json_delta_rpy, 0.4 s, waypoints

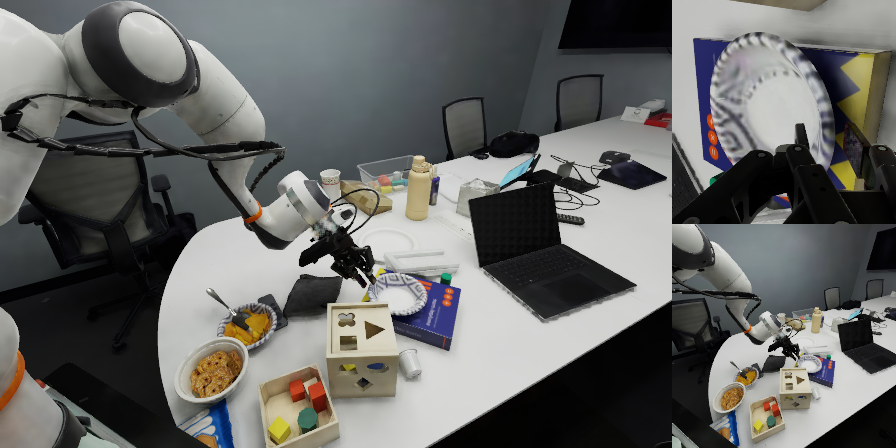R 599 -213 97, -3 -63 -77, 0 78 -63, 32. Camera 23 -415 646, 77 38 -51, 42 -91 -5

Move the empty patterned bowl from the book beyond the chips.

{"arm": {"position": {"x": 6.2, "y": -11.6, "z": -21.1}, "rotation": {"roll": 0.3, "pitch": -0.8, "yaw": 0.6}}}
